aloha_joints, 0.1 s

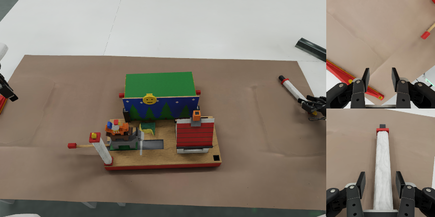R joints -21 28 -15 -116 101 127 -135, 636 -667 30, 80 35 -49, 39 -92 -1, 51. L joints 10 -20 2 -126 0 106 61, 433 532 263, -1 0 -100, -72 -70 1, 44. Camera -2 -10 827, 57 2 -82, 4 -100 0
[0.166, -0.358, 0.037, -2.194, 0.003, 1.849, 1.067, 0.50, -0.375, 0.486, -0.262, -2.026, 1.755, 2.215, -2.352, 0.58]

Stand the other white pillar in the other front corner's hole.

[0.166, -0.357, 0.037, -2.195, 0.003, 1.855, 1.067, 0.50, -0.366, 0.508, -0.262, -2.005, 1.754, 2.237, -2.354, 0.58]
